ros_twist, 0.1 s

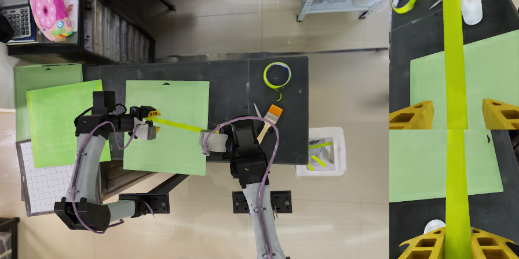R 266 -110 176, 32 55 -77, 95 -21 24, 15. L 319 100 156, 1 -72 -69, -94 22 -24, 42. Camera 289 -211 1055, -1 20 -98, -6 -98 -20

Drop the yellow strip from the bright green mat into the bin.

right_twist: {linear: {x: 0.001, y: -0.078, z: -0.002}, angular: {x: 0.02, y: 0.00, z: -0.30}}
right_gripper: {position: 0.010}
left_twist: {linear: {x: -0.009, y: 0.061, z: 0.061}, angular: {x: 0.01, y: 0.05, z: -0.01}}
left_gripper: {position: 0.042}
